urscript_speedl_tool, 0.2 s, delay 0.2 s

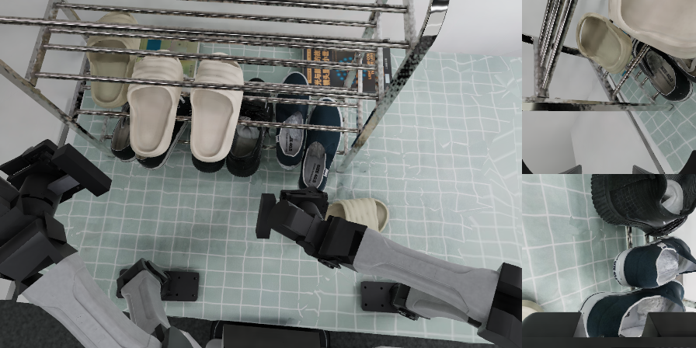R 121 775 195, -14 71 69, 14 -68 72, 14. L -405 602 209, -15 51 85, 44 80 -41, 54. Camera 915, 0 96 30, 100 0 0

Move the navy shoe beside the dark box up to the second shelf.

speedl(in_tool([0.002, -0.003, 0.000, 0.02, 0.00, 0.03]), a=5) # right
rq_move(255) # right
speedl(in_tool([0.000, 0.000, 0.000, 0.00, 0.00, 0.00]), a=5) # left
rq_move(68) # left
